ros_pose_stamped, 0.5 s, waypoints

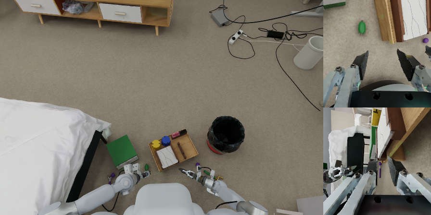R 343 -127 134, 47 87 -14, 4 -17 -98, 21. L 314 112 196, 34 -34 -88, 11 -91 40, 55. Camera 46 -5 1562, 50 0 -87, -3 -100 -1
right_pose: {position: {x: 0.3434, y: -0.1269, z: 0.1337}, orientation: {x: -0.740, y: 0.141, z: -0.198, w: 0.627}}
right_gripper: {position: 0.0214}
left_pose: {position: {x: 0.3135, y: 0.1120, z: 0.1957}, orientation: {x: 0.964, y: 0.089, z: 0.159, w: 0.191}}
left_gripper: {position: 0.0554}

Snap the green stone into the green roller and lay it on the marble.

right_pose: {position: {x: 0.3327, y: -0.2156, z: 0.1168}, orientation: {x: -0.867, y: -0.073, z: -0.160, w: 0.466}}
right_gripper: {position: 0.0222}
left_pose: {position: {x: 0.3468, y: 0.1282, z: 0.1282}, orientation: {x: 0.975, y: 0.067, z: 0.144, w: 0.155}}
left_gripper: {position: 0.0557}
